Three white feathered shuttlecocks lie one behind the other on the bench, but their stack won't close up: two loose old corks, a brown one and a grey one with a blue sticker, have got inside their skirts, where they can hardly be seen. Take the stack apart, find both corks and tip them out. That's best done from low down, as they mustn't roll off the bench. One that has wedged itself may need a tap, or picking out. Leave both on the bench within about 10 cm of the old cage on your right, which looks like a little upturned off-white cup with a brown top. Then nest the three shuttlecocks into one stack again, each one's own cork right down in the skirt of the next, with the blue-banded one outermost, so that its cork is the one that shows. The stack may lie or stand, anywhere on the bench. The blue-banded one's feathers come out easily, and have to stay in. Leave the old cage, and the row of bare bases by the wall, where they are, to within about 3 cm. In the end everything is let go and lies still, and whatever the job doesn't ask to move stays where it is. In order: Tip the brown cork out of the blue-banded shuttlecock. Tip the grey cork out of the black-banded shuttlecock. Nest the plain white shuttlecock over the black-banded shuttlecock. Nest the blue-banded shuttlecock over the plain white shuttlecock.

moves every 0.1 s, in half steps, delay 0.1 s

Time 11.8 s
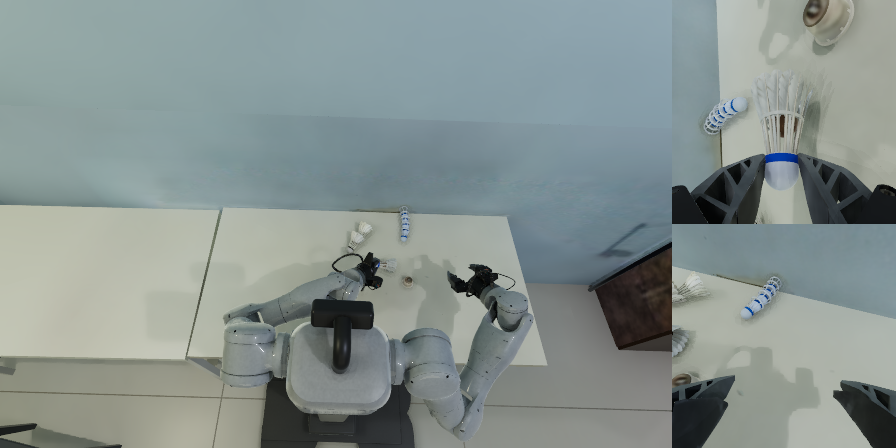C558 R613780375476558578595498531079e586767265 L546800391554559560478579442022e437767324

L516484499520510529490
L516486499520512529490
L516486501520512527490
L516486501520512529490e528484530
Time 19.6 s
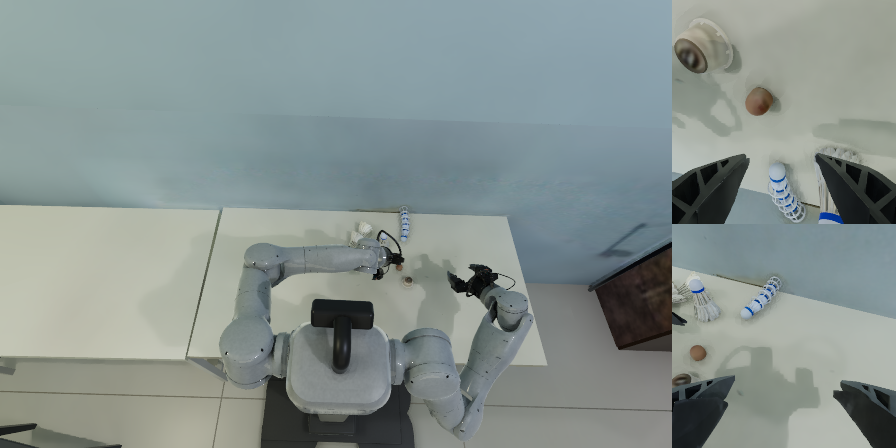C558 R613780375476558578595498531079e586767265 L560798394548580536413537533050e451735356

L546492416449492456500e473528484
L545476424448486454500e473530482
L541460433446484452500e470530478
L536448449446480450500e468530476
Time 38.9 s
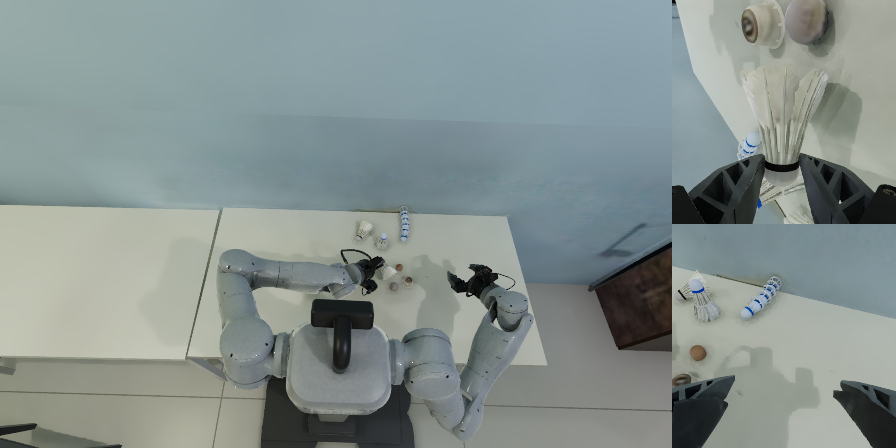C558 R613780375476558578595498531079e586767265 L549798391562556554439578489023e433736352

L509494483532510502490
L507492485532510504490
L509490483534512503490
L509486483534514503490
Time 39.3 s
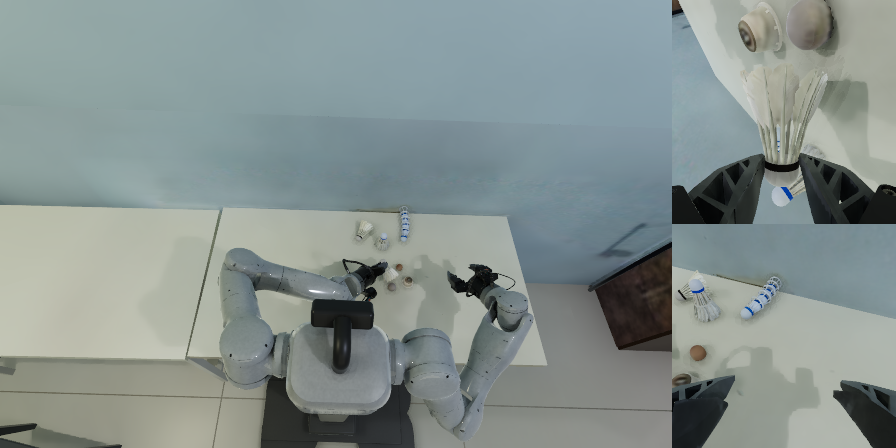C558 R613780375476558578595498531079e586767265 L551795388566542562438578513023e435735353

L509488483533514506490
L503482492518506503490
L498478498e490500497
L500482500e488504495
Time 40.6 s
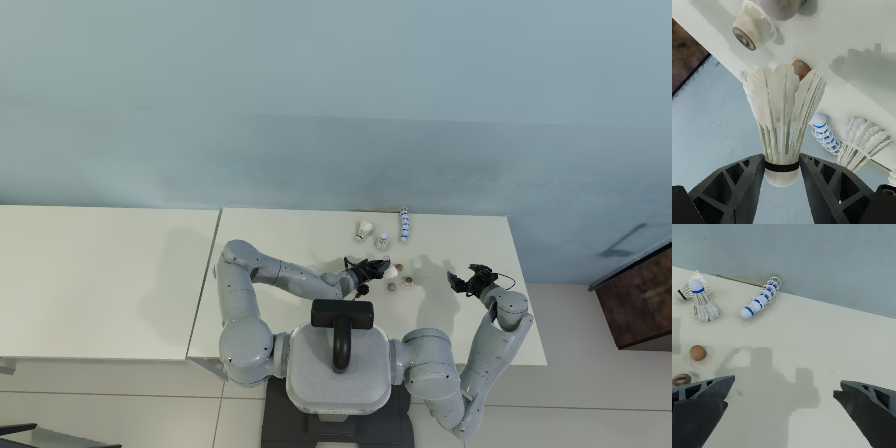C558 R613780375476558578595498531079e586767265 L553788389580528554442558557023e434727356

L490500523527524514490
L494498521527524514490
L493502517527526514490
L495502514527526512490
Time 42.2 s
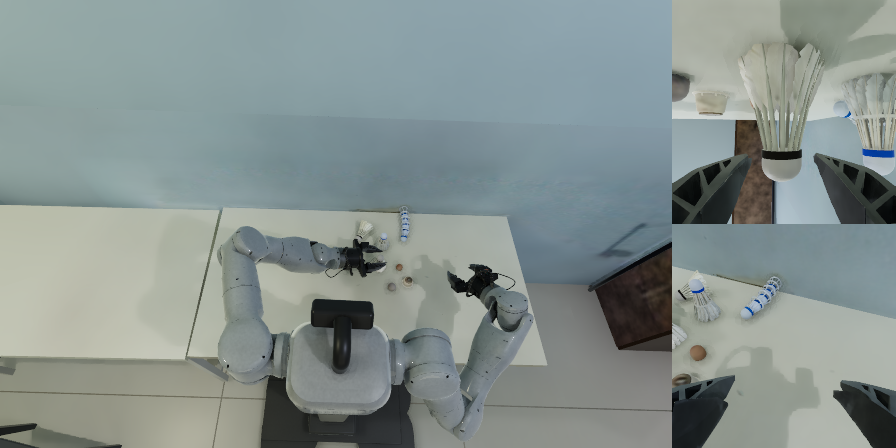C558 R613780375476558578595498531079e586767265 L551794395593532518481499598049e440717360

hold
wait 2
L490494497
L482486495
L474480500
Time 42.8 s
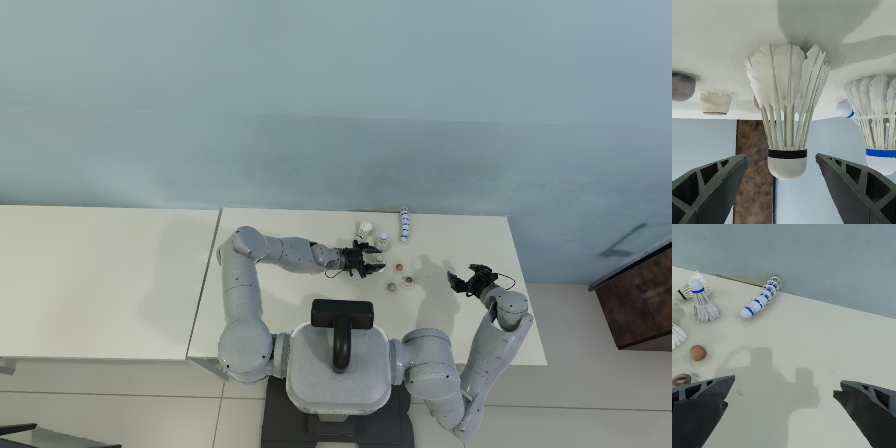C558 R613780375476558578595498531079e586767265 L550794394593532518481500598050e439716360

L476480500
L476480498
L476480498
L478482500
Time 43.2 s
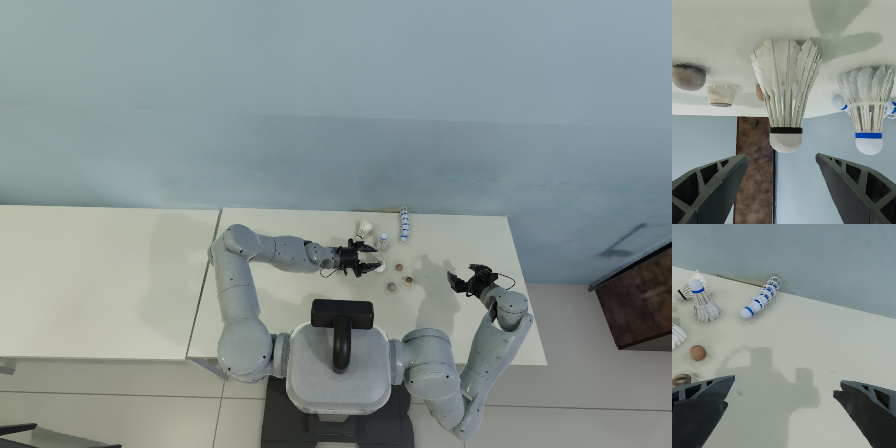C558 R613780375476558578595498531079e586767265 L546790393593532518481500598050e435712359

L486490501
L494496500
hold
hold
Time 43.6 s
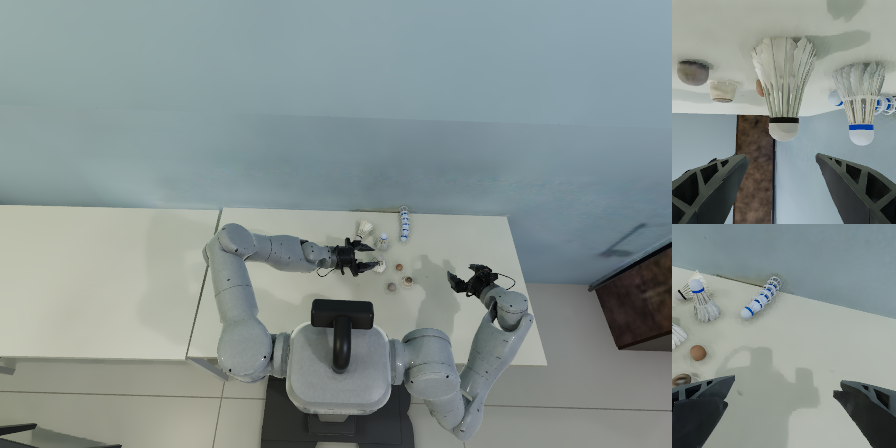C558 R613780375476558578595498531079e586767265 L544789393593532518481500598050e433711359

hold
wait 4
L506498500e502502500
L520488497495496492500e504510500
L540474493487492483500e508522501
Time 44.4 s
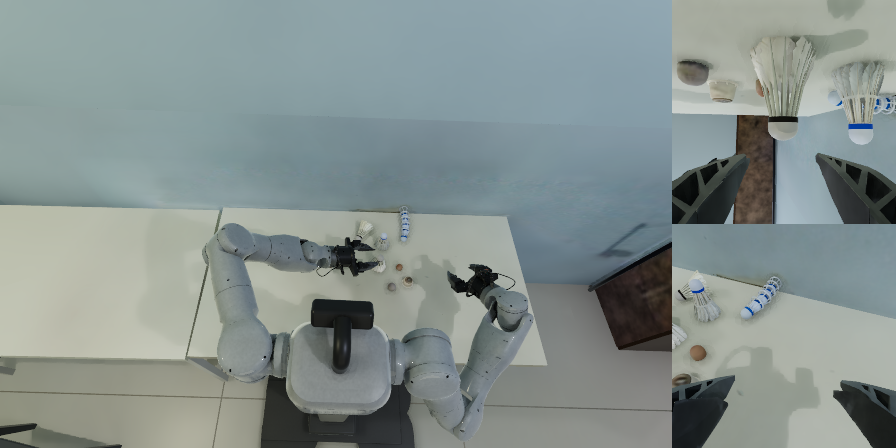C558 R613780375476558578595498531079e586767265 L544788393593531519480500598050e433711359

L557464488478490476500e512534501
L571448489474486468500e516544499
L578438492467482462500e518554497
L578430498459478459500e520562493
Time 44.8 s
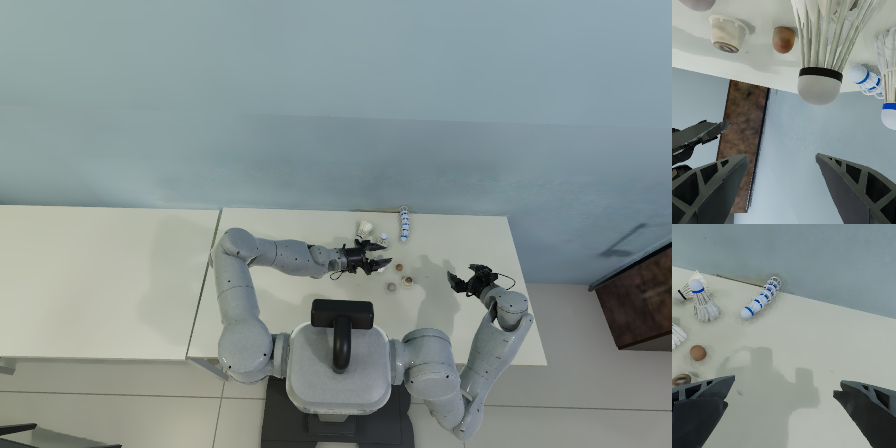C558 R613780375476558578595498531079e586767265 L555779392596517524473521594050e435718358

L573424507452474453500e521568488
L561420517446472450500e523574482
L546424529438470448500e522578476
L527432544432466447500e522582468
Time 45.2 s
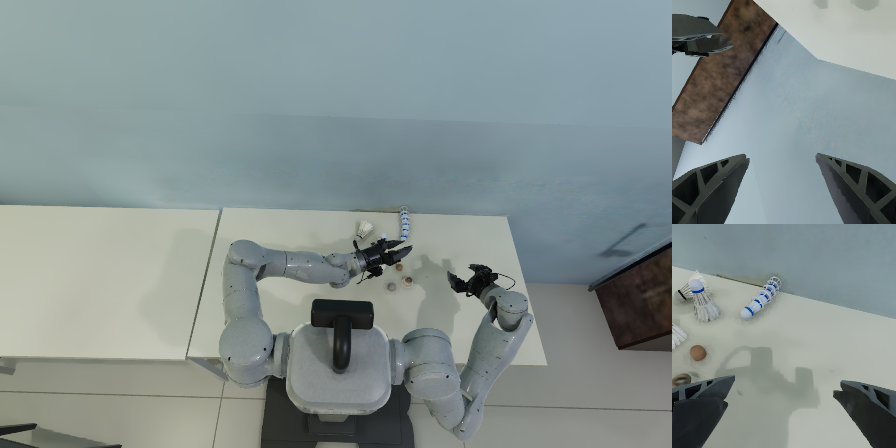C558 R613780375476558578595498531079e586767265 L569764395591497541470562573050e439732356

L510446553428466445500e523582462
L489466563424464445500e523582454
L471488568422464446500e522580448
L455514568420464446500e522578440
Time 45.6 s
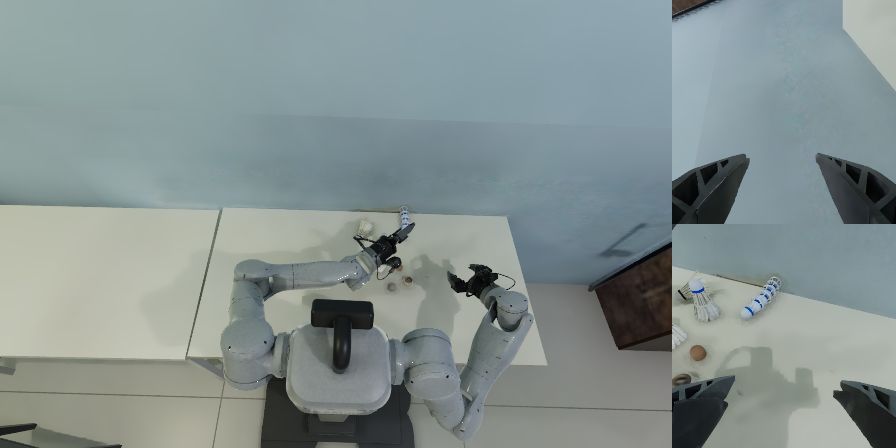C558 R613780375476558578595498531079e586767265 L569755407575493566490597522050e443748348

L441538565418466446500e519574434
L432560555416466448500e517568431
L423576546420466450500e517562429
L422588532424468449500e516554425
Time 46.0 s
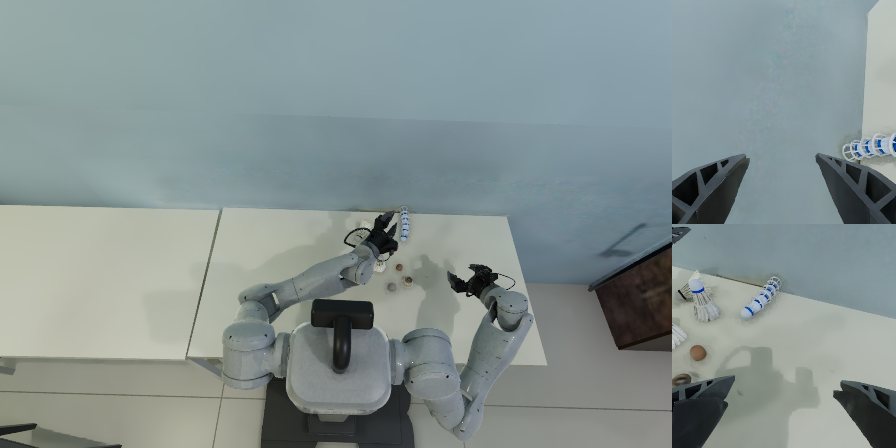C558 R613780375476558578595498531079e586767265 L557764419557513581529589465050e447762335

L419598520426470451500e514548425
L422600506432472453500e512542425
L425596496439472456500e511534429
L431592487445474462500e511528435
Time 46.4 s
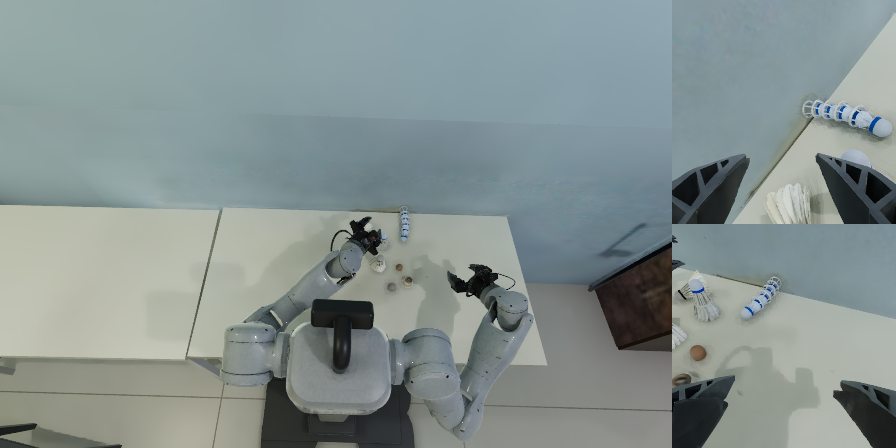C558 R613780375476558578595498531079e586767265 L541784423549537579564547439050e450771320

L439580483453478465500e510522441
L447570482460480471500e508516449
L455558483468484476500e507512459
L469540484479488484500e504508470
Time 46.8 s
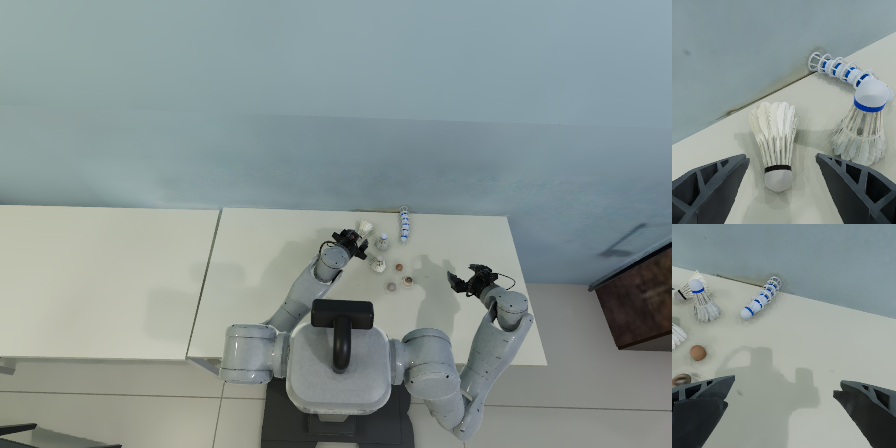C558 R613780375476558578595498531079e586767265 L528800419548551571581507441050e451776309

L481524489487492491500e503504480
L496508494496498494500e503502492
hold
hold
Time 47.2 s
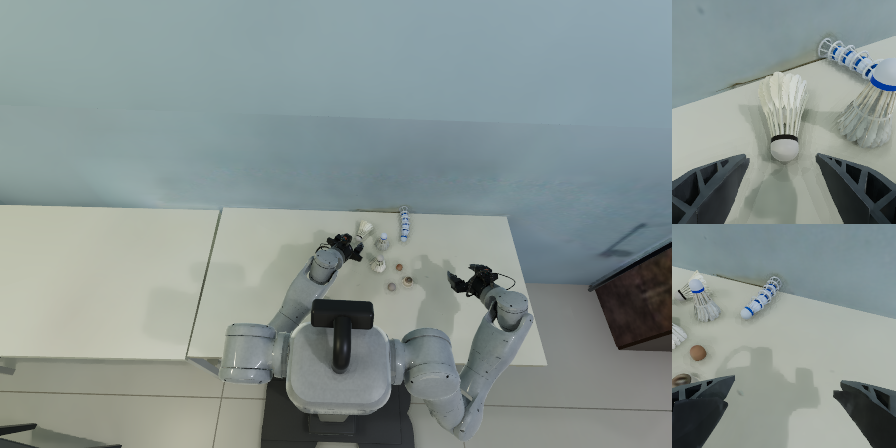C558 R613780375476558578595498531079e586767265 L526803418548553570583501444050e452776306

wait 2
L509508507500498500492
L513512515500498500492
L513514517500498500493
L507508512
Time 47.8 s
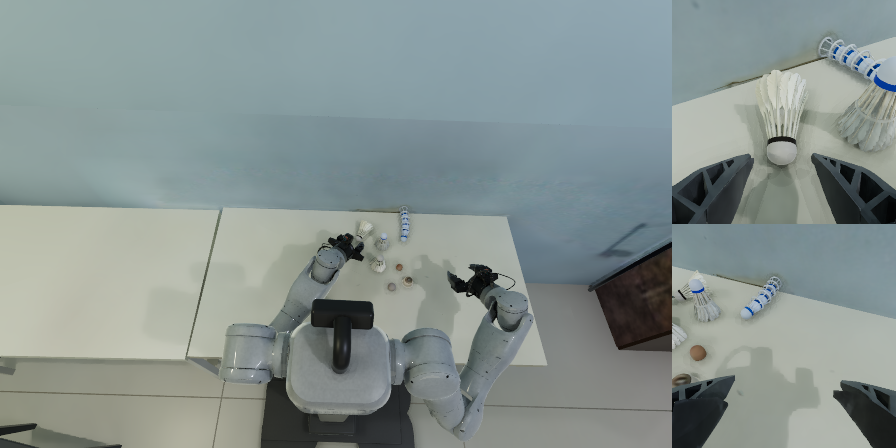C558 R613780375476558578595498531079e586767265 L527805419547553571583500444043e453776307

L509510509
L509510513
L509510515
L507508514
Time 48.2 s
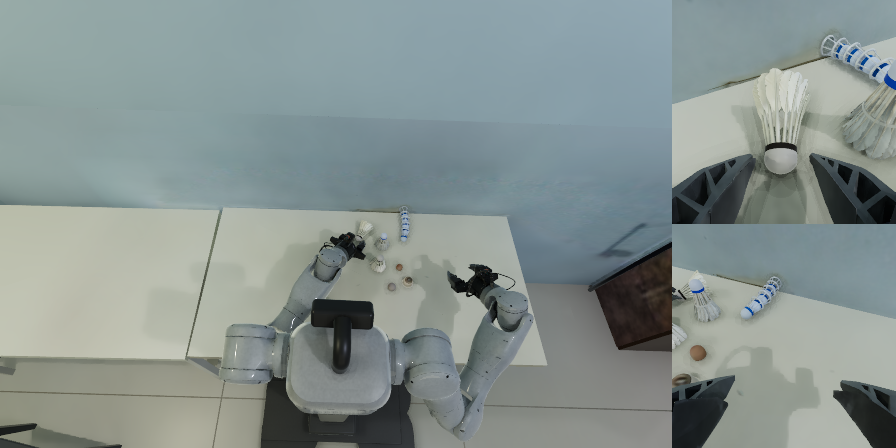C558 R613780375476558578595498531079e586767265 L529807422547552571583500445041e455776309

L509508511
L509508509
L507506508
L502504506500500502492
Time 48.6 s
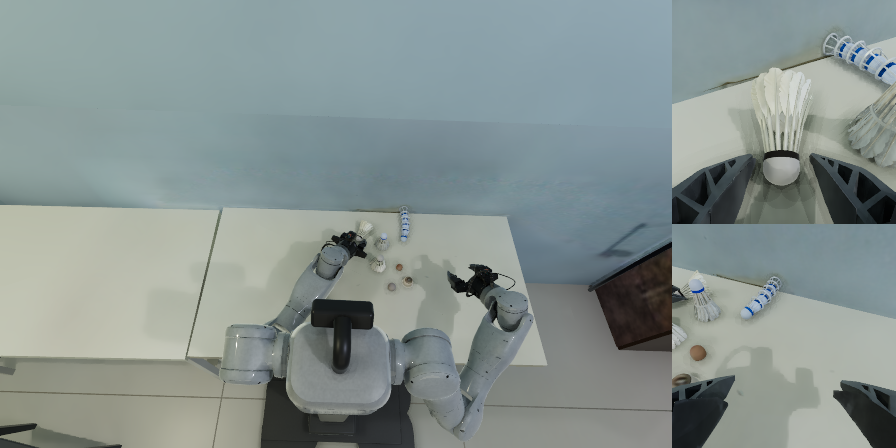C558 R613780375476558578595498531079e586767265 L530809424547553571583500445041e457775311

L500500502500500502492
L500500500500502500484
L500500500500500500484
L500500502500500500484
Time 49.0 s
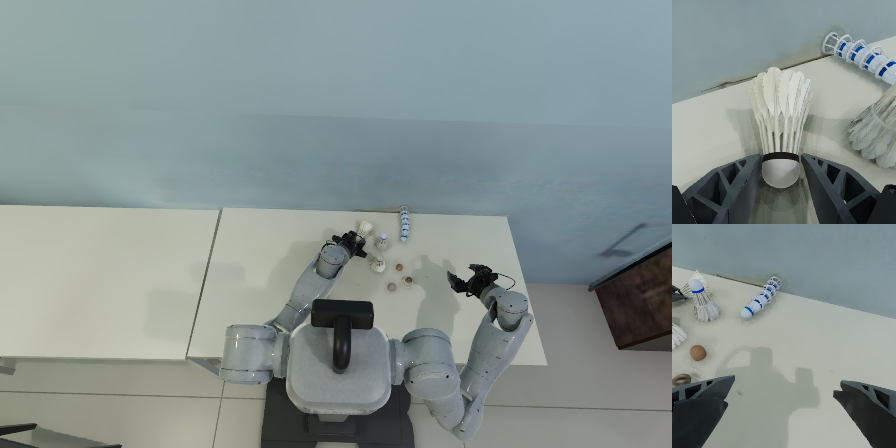C558 R613780375476558578595498531079e586767265 L531809424547553571583500445024e457775311

L500500500500500500486
L502500500500500500492
L502500500500500500492
L502490500506500496492
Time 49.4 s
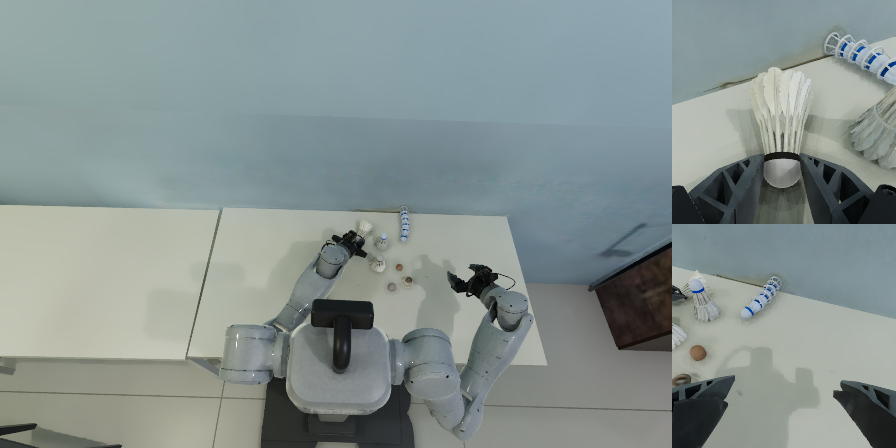C558 R613780375476558578595498531079e586767265 L531809424547553571583500445023e457775311

L500480500513500491490
L498476498521500486490
L496474498527500482490
L496490496515500489490
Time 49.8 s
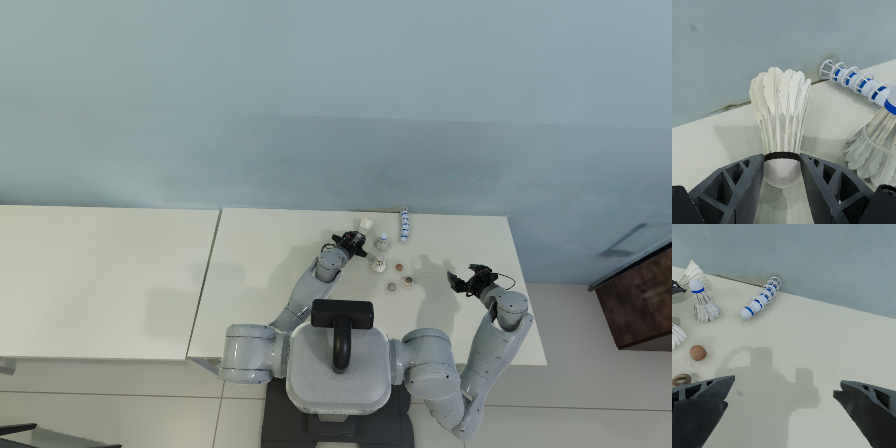C558 R613780375476558578595498531079e586767265 L531803425551539577583500445023e456776308

L496506496
hold
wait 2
L508486503506504502490e498498506
L536444505518514505490e495496520
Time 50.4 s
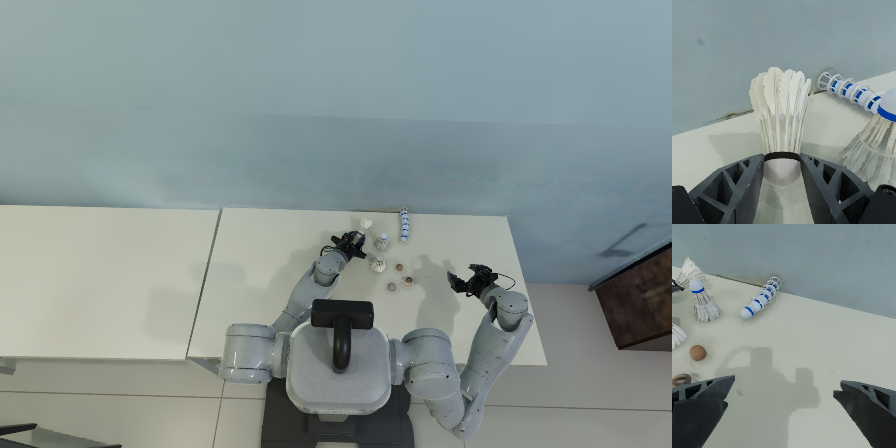C558 R613780375476558578595498531079e586767265 L531802424553534578583500444023e454776307

L576386502537530507490e493490541
L613334488555546512490e492482561
L637312458570558519490e490472577
L650310417580568528490e487462589
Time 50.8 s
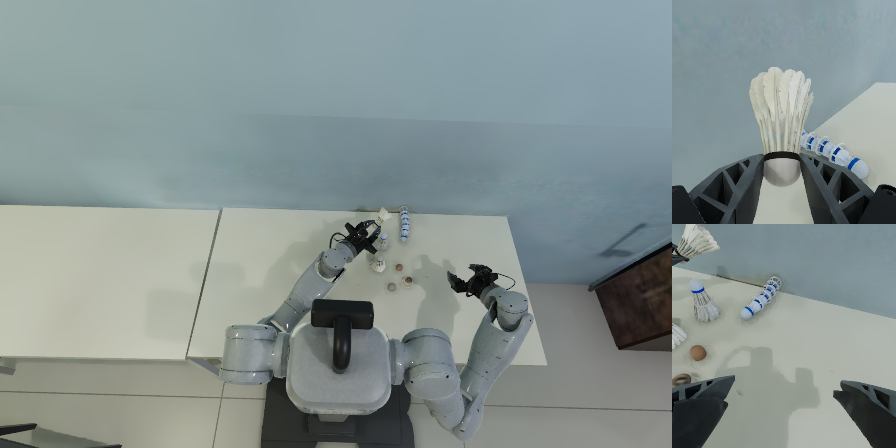C558 R613780375476558578595498531079e586767265 L549778422570516570565526429023e453773316

L647338375587574540490e485450595
L629384342592576551490e483438598
L596446332597574563490e479426596
L555506346598570573490e479416592
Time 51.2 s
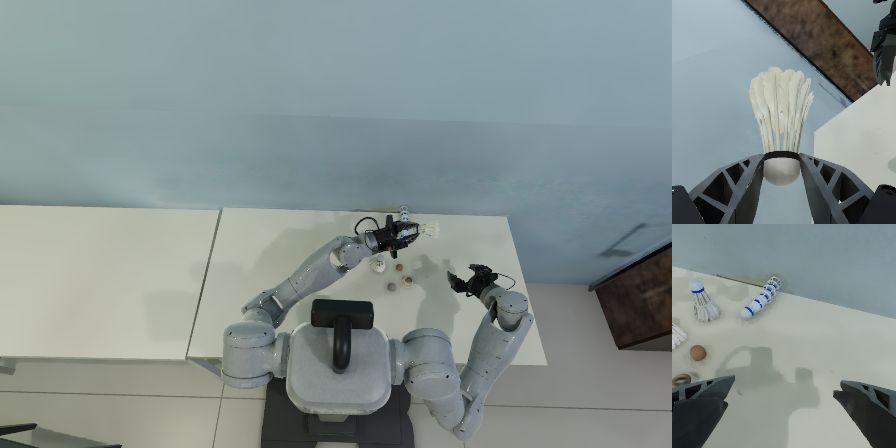C558 R613780375476558578595498531079e586767265 L577750395595511530508583445023e450762334

L507554383598562581490e478408584
L465580434599550585490e477402574
L429586487597538585490e477400564
L406568531590530580490e478402550
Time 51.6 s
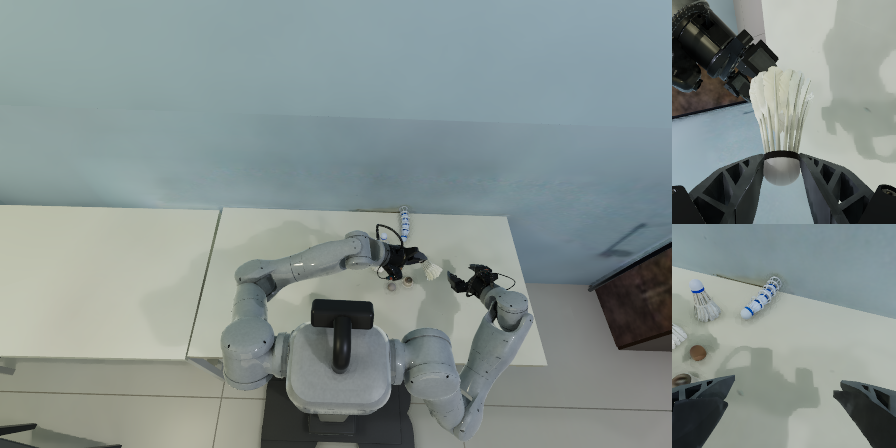C558 R613780375476558578595498531079e586767265 L573765376579559517438573529023e445742351

L396542562582520572490e479410538
L401516576573512563490e482420527
L417494570562508550490e485432519
L436486555545504535490e487450511
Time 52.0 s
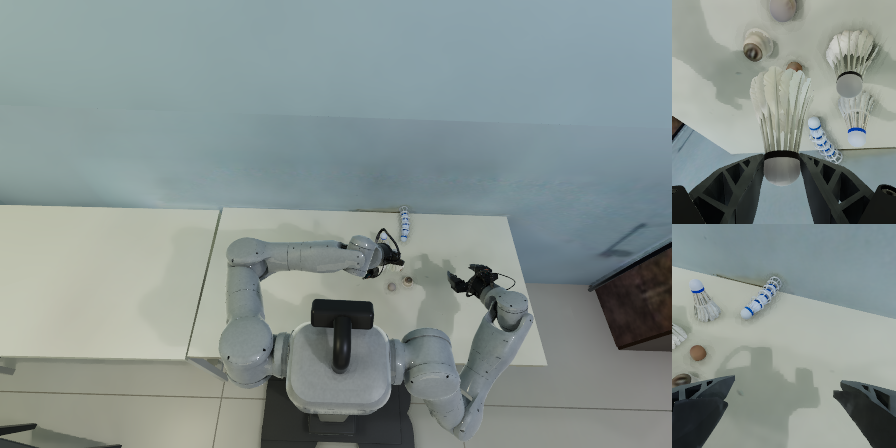C558 R613780375476558578595498531079e586767265 L555770389552573544422520559023e442728358

L462488531526502520490e490470507
L487494511509502507490e496488502
hold
hold
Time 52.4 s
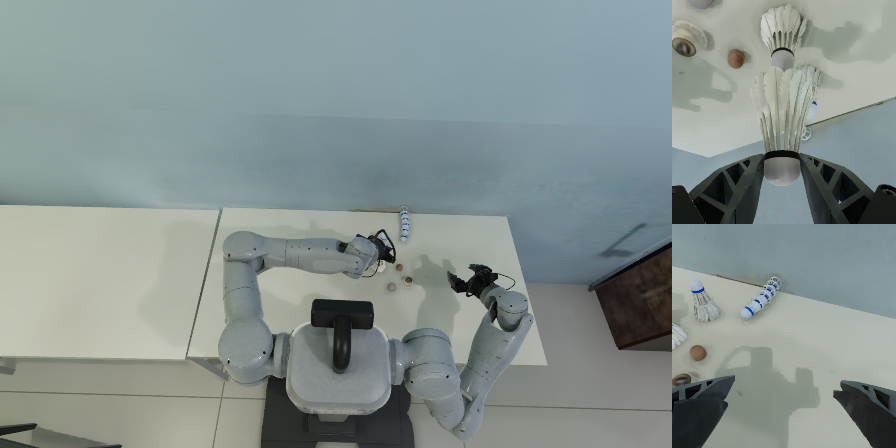C558 R613780375476558578595498531079e586767265 L548769395543571555421500562023e440722359

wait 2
L500512500
L500524498
L498534498
L498534498
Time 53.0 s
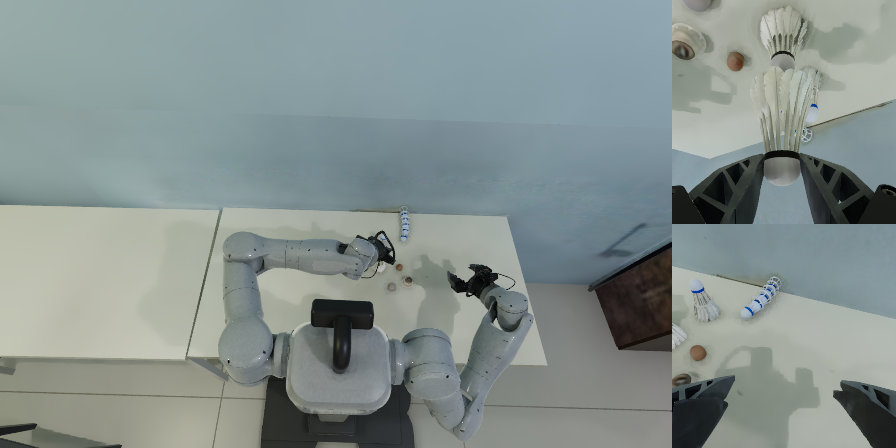C558 R613780375476558578595498531079e586767265 L548771395544571555422500562023e440723359

L498528500
L498528500
L500530500
L500534498
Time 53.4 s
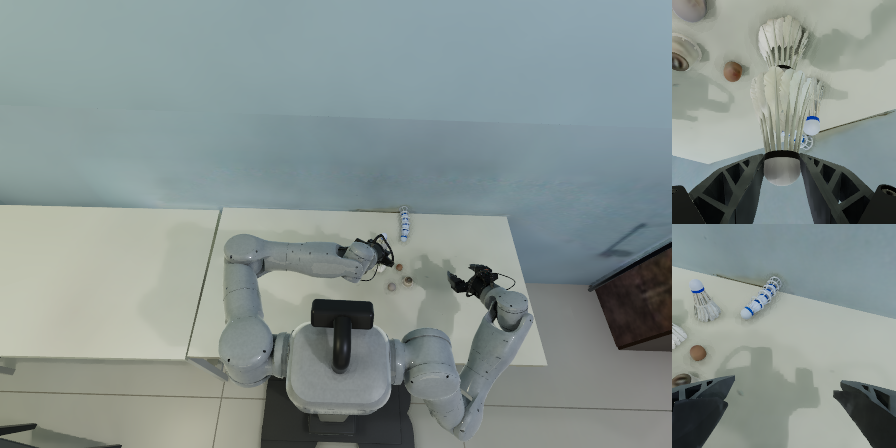C558 R613780375476558578595498531079e586767265 L548776395544571555422500562023e440725358

L500532498
L500528496
L502530498
L502532498
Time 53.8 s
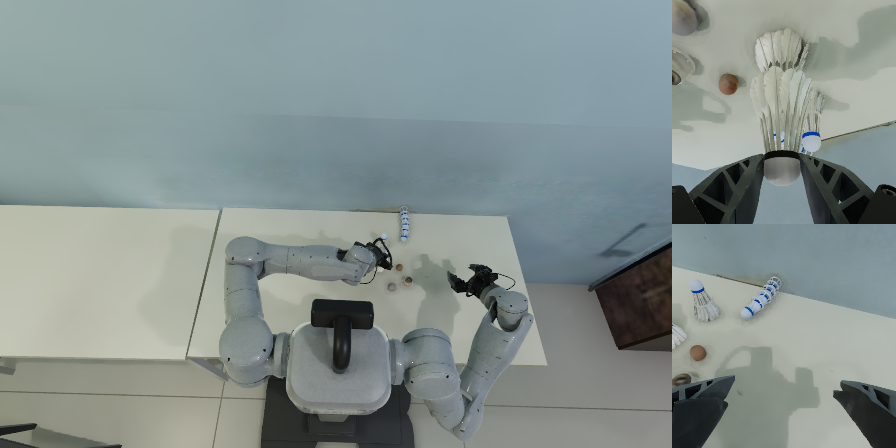C558 R613780375476558578595498531079e586767265 L548782395544571555422500562023e440728358

L502534496
L502532496
L502528498
L500522498
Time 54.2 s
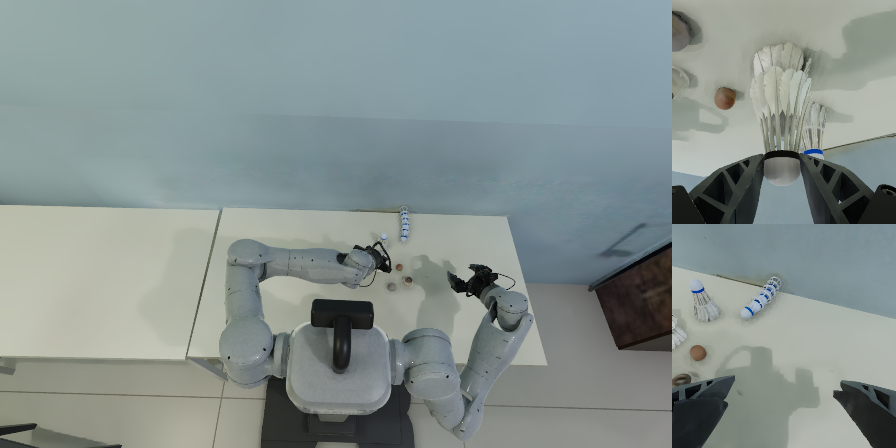C558 R613780375476558578595498531079e586767265 L548788395544571555422500562023e441730357

L502516498
L502512498
L502510498
L502508496
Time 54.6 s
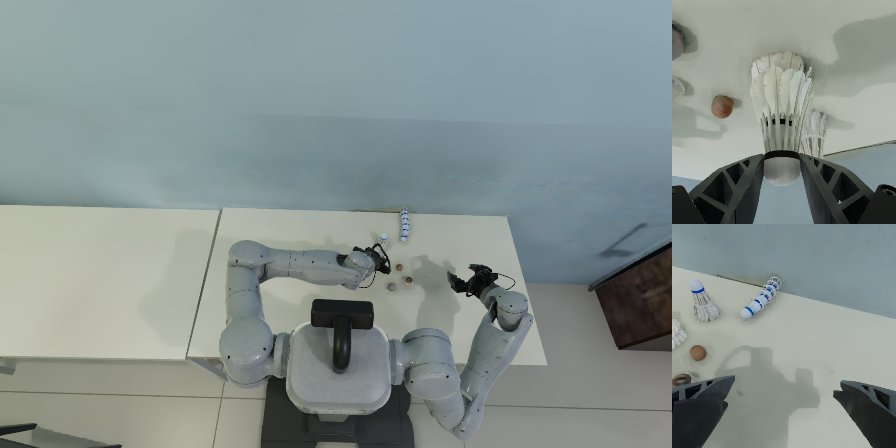C558 R613780375476558578595498531079e586767265 L548791395544571555422500562023e441731357

L502504496
L502502498500500500528
L502502498500500500528
L502502498500500500519
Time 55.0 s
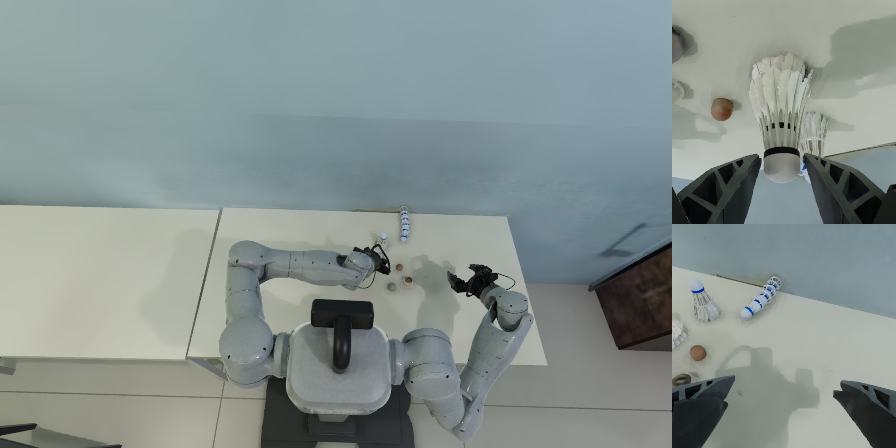C558 R613780375476558578595498531079e586767265 L548791395543571555422500562039e441731357

hold
hold
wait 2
L500488498
L500476498
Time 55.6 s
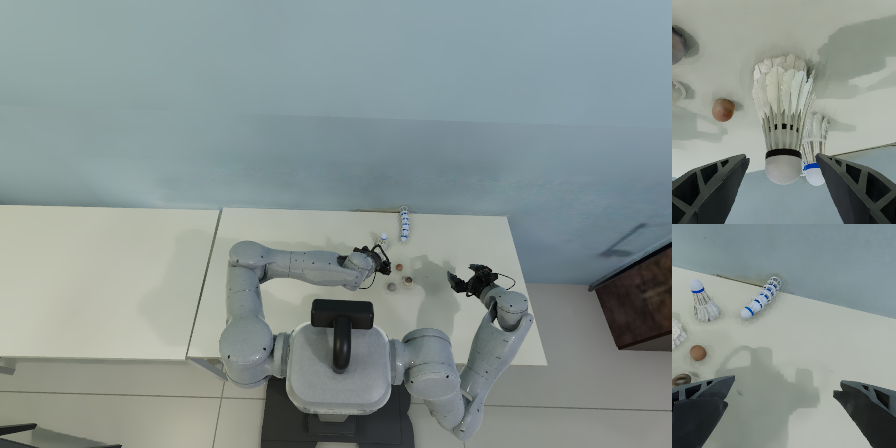C558 R613780375476558578595498531079e586767265 L548791395543571555421500562050e441731357

L500466498
L498466500
L498468498
L498468498
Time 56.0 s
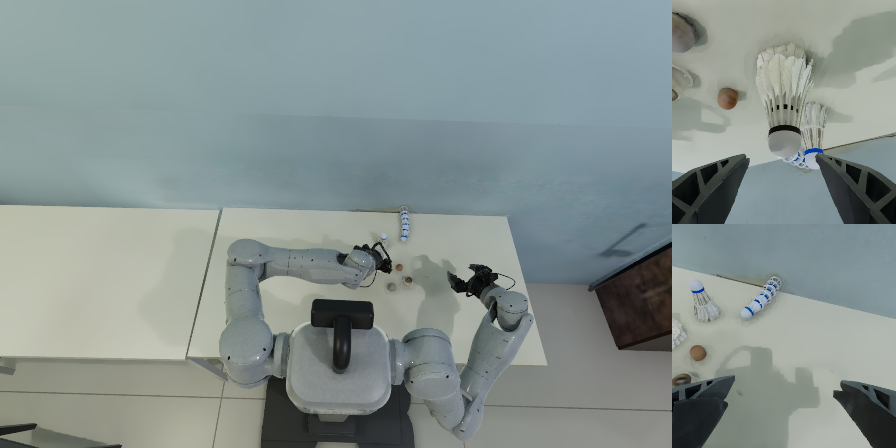C558 R613780375476558578595498531079e586767265 L548786394543571555421500562050e441729357

L498478500
L499488514
L500494524
L500492532
